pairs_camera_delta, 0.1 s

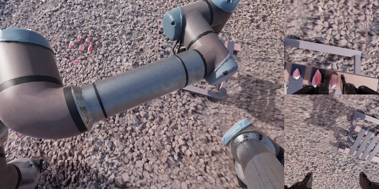R 519 -190 445, -5 -14 99, -100 4 -4, 87. L 203 -139 705, -1 34 94, -99 -11 3, 23. Camera 764, 1 -34 -94

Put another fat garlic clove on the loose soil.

R: grip=+1 | L: position x=+0 y=-7 z=-19 rotation rx=+0.1 ry=+0.1 rz=-0.1 grip=+3
